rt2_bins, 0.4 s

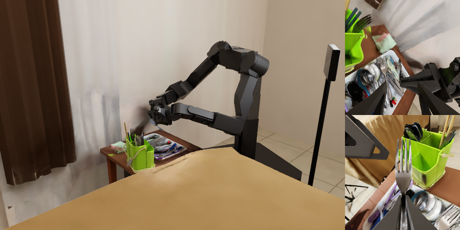R 529 13 178, 37 82 -44, 81 -52 -28, 6. L 539 74 232, 48 -73 -48, -31 -65 69, 46. Camera 1048 1676 868, -33 -88 -34, -94 35 0

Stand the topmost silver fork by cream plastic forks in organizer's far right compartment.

0 128 128 128 128 128 128 255 140 114 109 128 131 128 152
